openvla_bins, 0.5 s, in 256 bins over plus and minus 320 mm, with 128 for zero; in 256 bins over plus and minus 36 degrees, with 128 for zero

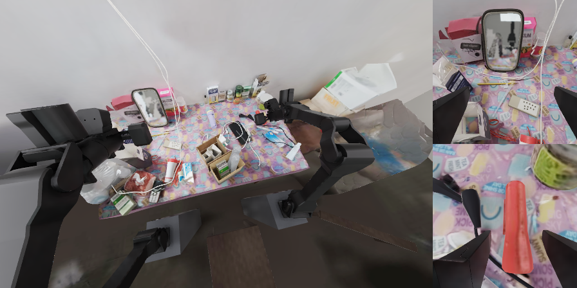R 286 -162 728, -18 -13 97, 95 -29 14, 49. L -291 -45 395, -14 -44 89, 98 -16 8, 86. Camera 631, -1 -44 -90

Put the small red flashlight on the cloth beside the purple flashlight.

127 127 133 128 128 128 150 128 128 128 128 128 128 254
